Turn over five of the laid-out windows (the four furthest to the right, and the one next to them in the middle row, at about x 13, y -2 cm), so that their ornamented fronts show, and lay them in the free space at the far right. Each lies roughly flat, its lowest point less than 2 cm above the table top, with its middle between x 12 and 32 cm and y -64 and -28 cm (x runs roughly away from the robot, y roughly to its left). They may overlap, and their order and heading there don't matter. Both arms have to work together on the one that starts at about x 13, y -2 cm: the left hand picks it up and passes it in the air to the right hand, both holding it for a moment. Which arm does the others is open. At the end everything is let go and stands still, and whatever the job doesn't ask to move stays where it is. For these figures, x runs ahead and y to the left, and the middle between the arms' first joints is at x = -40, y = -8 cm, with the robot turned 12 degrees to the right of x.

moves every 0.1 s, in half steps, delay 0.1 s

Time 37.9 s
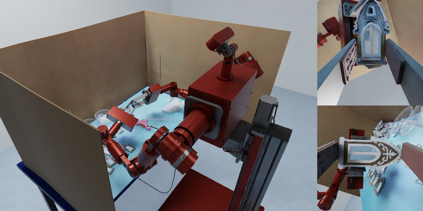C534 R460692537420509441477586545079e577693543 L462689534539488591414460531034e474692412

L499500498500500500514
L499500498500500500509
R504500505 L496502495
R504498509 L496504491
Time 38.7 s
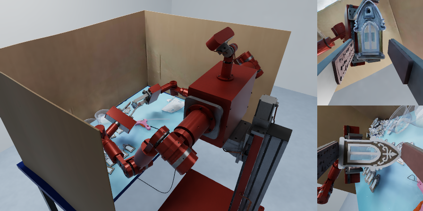C534 R461695539420516442480584550079e577693546 L461691532543494590419454536043e469689410

R495518521525504490490 L486518491490512530500
R495520521525504490490 L486520491490512530500
R495520521523502491490 L485518493488512528500
R495518521523502491490e499492526 L487518492487512529500
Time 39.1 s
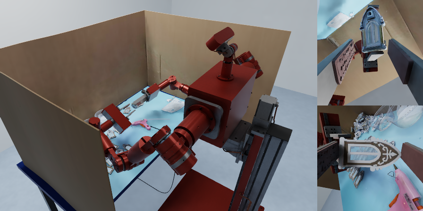C534 R460699542421531447488576563079e576692549 L459695531549509586432443545043e460683411

R497518520522502489490 L487516492488512531500
R495520521522502489490 L487518492490512530500
R495518521523502491490 L485518493488512528500
R495518521521502492490 L484520492487512529500
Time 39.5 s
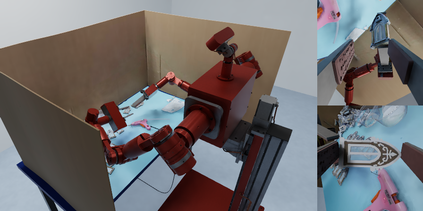C534 R459704547424547456495564577079e575689554 L456700529553531579453433558043e454674414

R495518521520502490490 L486518491488512531500
R495518521520502490490 L486518491490512530500
R495518521519502492490 L484520492490512530500
R496518518519502492490 L487520492487512529500
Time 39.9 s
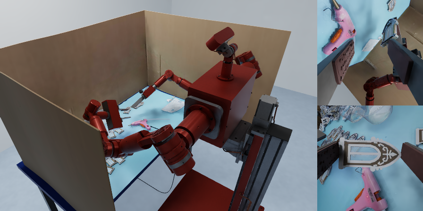C534 R458707551427558464499552585079e573687556 L453704528551547572472430566043e450667416

R497518520519502492490 L487518492487512529500
R495518521517502493490 L485518493490512530500
R494518519517502493490 L487518492490512530500
R496518518517502493490 L487518492488512528500
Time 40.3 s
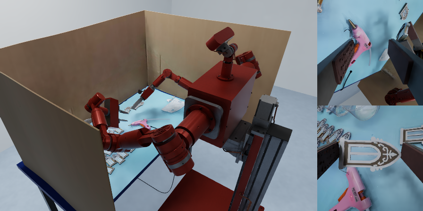C534 R457712556431567475504538592079e571685557 L449710525543567561497434575043e448660420

R496518518517502493490 L485518493488512528500
R496518518515502494490 L487518492488512531500
R496518518515500494490 L487520492488512531500
R495520521514500492490 L486520491488512528500
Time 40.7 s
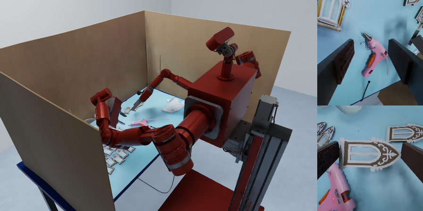C534 R457716560434574485507526596079e569683558 L446714523531581550519443580043e448656423

R494518519513502493490 L487520492488510528500
R496518518514502495490e491496487 L485520493490510530500
R499510508508500497490e493500487 L492510496493508517500
R497510507506500498490 L494508495493506515500
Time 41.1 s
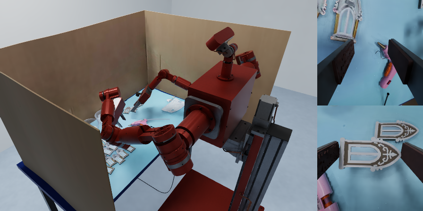C534 R456720564438578493509516598079e566681557 L444718522517589542536455582043e449654426

R497514512509502496490 L491514494491508521500e518512514
R497510510508502497490 L492512496493508517500e521516515
R496510508506500498490 L495512496493506515500
R498514511506500498490 L492514496493506517500
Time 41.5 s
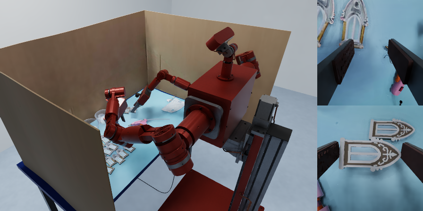C534 R455723566440580497510511599079e565681556 L442720521507593536547465581043e452655429

R498512511506500498490 L493512497493506517500
R499508506 L496508498495504511500
R498506504503500498490 L498508497495506511500e519518509
R497508507505502496490 L495510496495506516500e523522511
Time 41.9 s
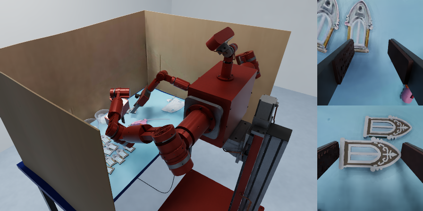C534 R455725568441581500510508599079e565680556 L441723520498595532553474580043e454655430

R498508504506502498490 L498510497493506515500
R500506503 L496508498495504511500
R500504503502500499490 L497506500497502507500
R500504503 L496504498497502507500
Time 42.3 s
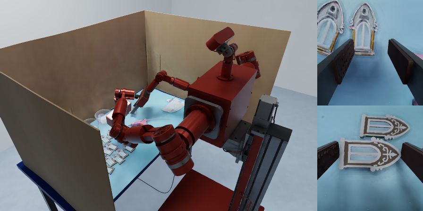C534 R455727569442581503511504599079e564680556 L440724520490595529559482579043e457658432

R498504501502500499490 L499504498497502507500e514514505
R498502501 L499504498497502507500e517516507
R500502503503500500490 L500506500496502505500
R500504503 L499506498496502505500
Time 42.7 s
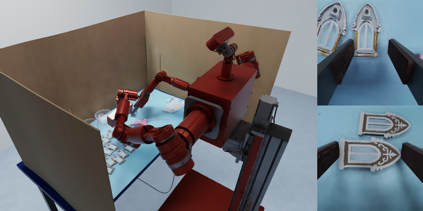C534 R455728569443582504511503599079e564679556 L440725520486595526561487578043e459660433

R498504501 L499504498497504507500
R498504501 L499504498497504507500
R501504502502500499490 L499504498497502507500
R501504502 L499506498497502507500e515516504
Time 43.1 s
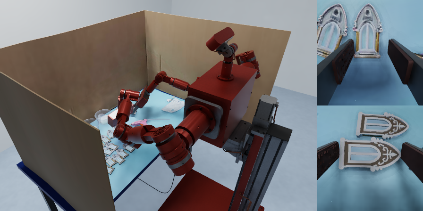C534 R454728570442582505511502599079e564679556 L439726520482595525563492577043e460660434

R498504501 L499506498499502506500e518518504
R498504501e496500491 L500506500498502504500
R500504500 L499506498496502505500
hold
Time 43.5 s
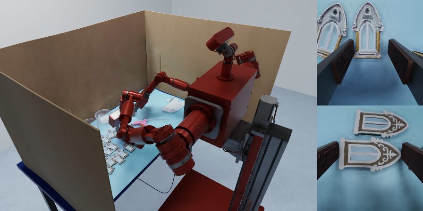C534 R454729570443582505511501599079e563679555 L439727519478595524565496576043e463662435

R500504500 L499502498498502504500
R498504501 L499504498497502507500
Le512512503
R500502500 L502504499e511512502
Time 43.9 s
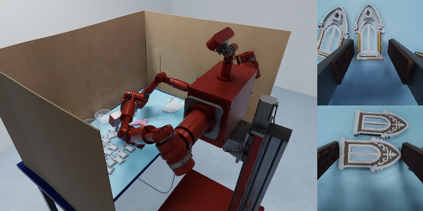C534 R454729570443582506511501599078e563679555 L438728519475594523566500575043e464662435

L502504499
R500502500
R500502500502500499516 L500504500
R500500500502500499517 L500506500
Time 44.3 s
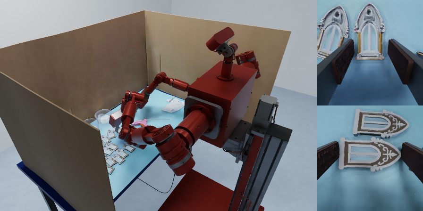C534 R454730570443582506511501599083e564679554 L439728519474594523566500575043e465664436

R500498500500500500507
hold
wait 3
R500492500 L497500502
R500482500 L492500506
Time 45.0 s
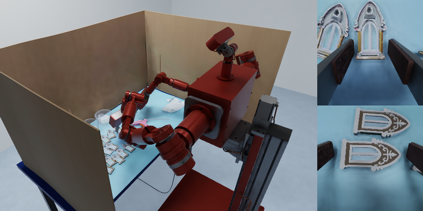C534 R454730570443582506511501599094e563679554 L439729519474594522566500575043e465664436

R500482500 L495508504
R500482500 L498512501
R500488497 L500512500
R501496494497500500500 L500510500
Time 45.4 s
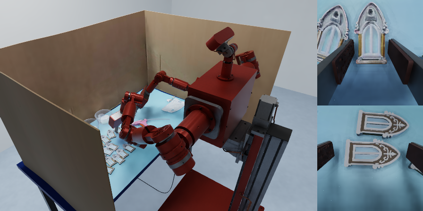C534 R455728569444582505511501599094e563679555 L437730519474594522566500575043e465663436

R503500493494500499500 L500506500500500500482
R503500493 L500502500500500500482
R503500493496500498500 L500502500500500500491
R503500493494500499500 L500500500500500500491
